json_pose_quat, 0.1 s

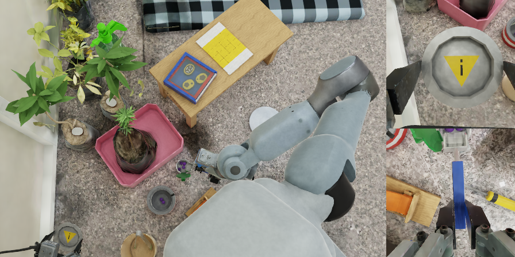R 194 -149 129, 14 9 -99, 50 -87 -1, 12. L 316 315 272, 37 -53 -77, -82 -57 -1, 85. Camera 96 18 1436, 19 -16 -97, -65 -76 0
{"right": {"position": [0.194, -0.149, 0.129], "rotation": [0.026, -0.963, -0.257, -0.081], "gripper": 0.012}, "left": {"position": [0.316, 0.315, 0.272], "rotation": [0.156, 0.832, -0.438, 0.303], "gripper": 0.085}}

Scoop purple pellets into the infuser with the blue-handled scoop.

{"right": {"position": [0.200, -0.147, 0.134], "rotation": [0.022, -0.964, -0.256, -0.065], "gripper": 0.000}, "left": {"rotation": [0.157, 0.831, -0.439, 0.303], "gripper": 0.075}}
